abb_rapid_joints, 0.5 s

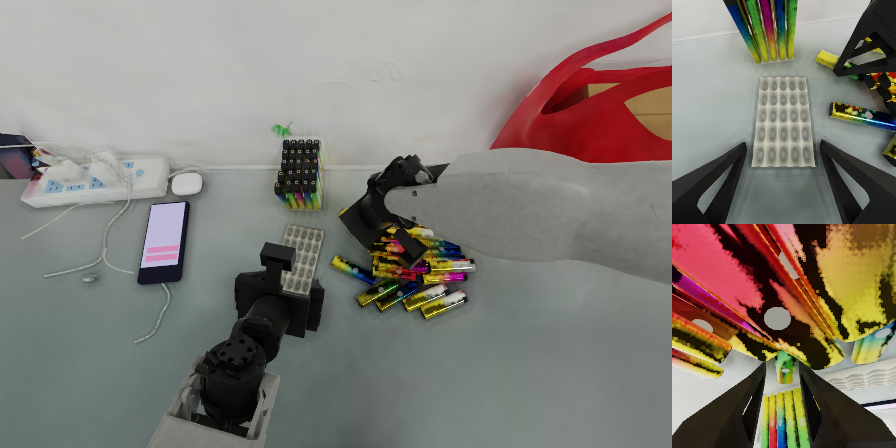R joints -58 -32 96 90 89 44 30, 534 6 15, 23 21 -95, -68 74 0, 40. L joints -25 7 -11 -113 2 41 -2, 426 130 13, 70 -15 -70, -22 -98 -1, 87. Camera 287 50 532, 43 0 -90, -1 -100 -1
T_ROB_R: MoveAbsJ [-57.7,-31.8,96.1,90.1,89.2,44.1,29.9], vmax, fine, tool0;
T_ROB_R: g_MoveTo 39.8;
T_ROB_L: MoveAbsJ [-25.3,7.4,-11.3,-113.1,2.3,41.4,-1.8], vmax, fine, tool0;
T_ROB_L: g_MoveTo 87.3;

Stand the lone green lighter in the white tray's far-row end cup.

T_ROB_R: MoveAbsJ [-57.5,-31.7,96.1,90.0,89.2,43.9,29.8], vmax, fine, tool0;
T_ROB_R: g_MoveTo 23.7;
T_ROB_L: MoveAbsJ [-25.3,7.6,-11.1,-112.7,2.5,41.4,-1.5], vmax, fine, tool0;
T_ROB_L: g_MoveTo 71.2;
